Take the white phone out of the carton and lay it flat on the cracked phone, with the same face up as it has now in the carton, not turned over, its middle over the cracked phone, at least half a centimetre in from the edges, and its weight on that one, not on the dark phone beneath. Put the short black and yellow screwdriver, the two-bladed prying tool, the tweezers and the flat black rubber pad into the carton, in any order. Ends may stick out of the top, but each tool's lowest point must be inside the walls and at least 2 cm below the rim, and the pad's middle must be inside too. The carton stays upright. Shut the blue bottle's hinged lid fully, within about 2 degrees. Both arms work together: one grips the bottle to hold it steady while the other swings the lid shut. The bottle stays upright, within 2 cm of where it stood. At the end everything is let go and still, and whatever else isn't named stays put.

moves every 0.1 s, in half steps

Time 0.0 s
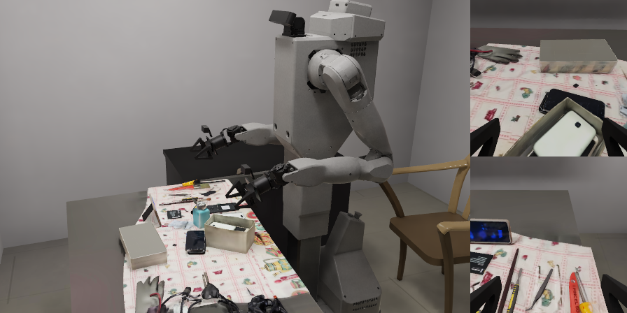C520 R446682752412535468466499594089e597675802 L491685633413535466464500593090e637675695

R505514498504496489500 L497502501503508491500
R511524500510492480500 L495508507507518481500
R511526498511490476500 L491500501506522479500
R509522499511488476500 L489494496504522478500
R508522496511488476500 L489500502505524476500
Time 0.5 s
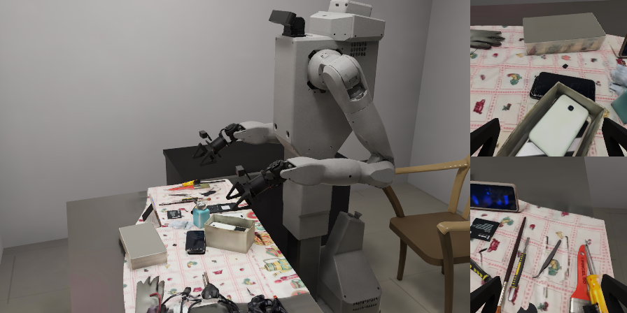C520 R451691751425556465458500591090e593675806 L490688635417553482478499598090e636676682

R507526498511488476500 L489500502505524476500
R508528496511486476500 L489504500503522475495
R508526496510486478500 L487504501500522477495
R506526500509488482500 L487510501498518478491e494466344
R506526500508488484500 L489512502495514479494e503434296
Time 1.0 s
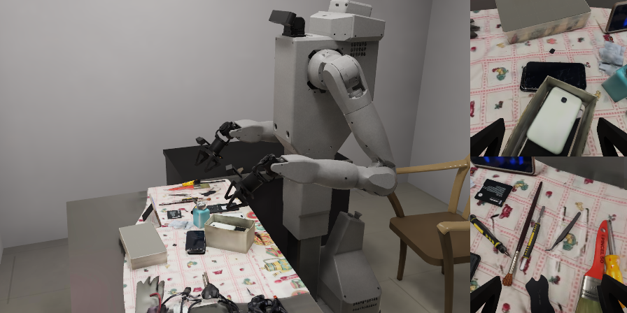C520 R455699749442572461447504585090e583676816 L487687635425566496494499600079e631675659

R507528503508488484500e389456666 L494518500488514476487e497414275
R508534507511484481500e368442675 L494528498483514472490e480398262
R512542509515482478500e349428676 L493532495481518465487e455376242
R514548509518478475500e329416673 L495534492479522460493e432354229
R515552512523478472494e310404666 L499538485479528454500e410328221
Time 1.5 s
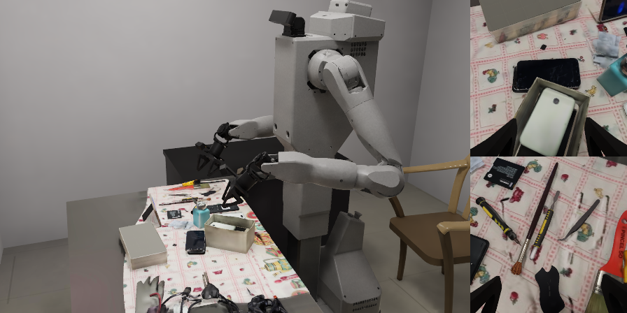C520 R458704746453578458441507580088e568670836 L484689639431572500502502600059e628666634

R515554516526478469494e293392655 L504542478481530448500e389304219
R513552522533478468491e274380642 L509542469480532444500e373286228
R511552528538478467494e262374623 L516542457482534440500e362270241
R509552533543480465490e257370601 L523540444483534438500e355260258
R504550542549480465493e250362582 L529542434481534435500e350248273
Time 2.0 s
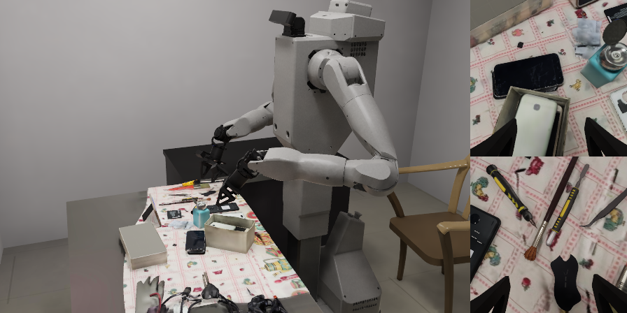C520 R463710742469586460433510574072e545661849 L479691646440579508517503598059e616653612

R499546549553482466490e249358560 L534544425482532434500e346242289
R495544554555484467494e248352540 L538546416483532432500e343236303
R495548558558484466489e252350523 L541550407482532429500e340232316
R493552564562484466492e254348508 L546554395482530429500e340230329
R489544569556488470500e276352506 L550552389483526432500e354238343
